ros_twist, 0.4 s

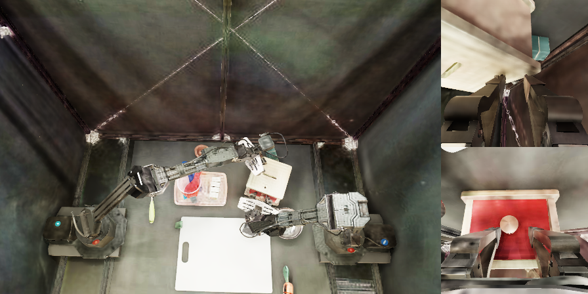R 150 -164 68, 67 -23 -71, 34 94 2, 37. L 289 -167 123, 28 -62 -73, 91 42 -1, 20. Camera -219 11 1253, 44 0 -90, 2 -100 2

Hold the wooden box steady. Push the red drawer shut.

right_twist: {linear: {x: -0.001, y: 0.000, z: 0.000}, angular: {x: 0.00, y: 0.00, z: 0.00}}
right_gripper: {position: 0.037}
left_twist: {linear: {x: 0.000, y: 0.000, z: -0.002}, angular: {x: 0.00, y: 0.00, z: 0.00}}
left_gripper: {position: 0.020}
